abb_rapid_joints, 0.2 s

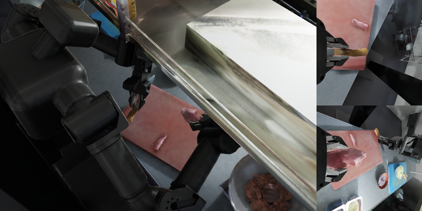R joints -3 -55 5 -107 -6 19 83, 388 -279 194, 2 66 -75, 100 -4 0, 60. L joints -47 27 -76 -106 -12 10 -87, 263 -27 128, -41 -21 -89, -46 89 0, 24. Camera -113 -656 1171, 36 45 -82, 78 -62 0
T_ROB_R: MoveAbsJ [-3.1,-54.6,5.3,-107.1,-6.5,19.3,82.8], vmax, fine, tool0;
T_ROB_R: g_MoveTo 60.3;
T_ROB_L: MoveAbsJ [-47.4,27.3,-76.2,-105.9,-12.3,9.8,-86.6], vmax, fine, tool0;
T_ROB_L: g_MoveTo 24.3;

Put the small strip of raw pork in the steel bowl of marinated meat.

T_ROB_R: MoveAbsJ [-3.0,-54.5,4.8,-106.9,-7.1,19.7,82.3], vmax, fine, tool0;
T_ROB_R: g_MoveTo 20.3;
T_ROB_L: MoveAbsJ [-47.5,27.4,-76.3,-105.9,-12.1,9.9,-86.5], vmax, fine, tool0;
T_ROB_L: g_MoveTo 0.0;
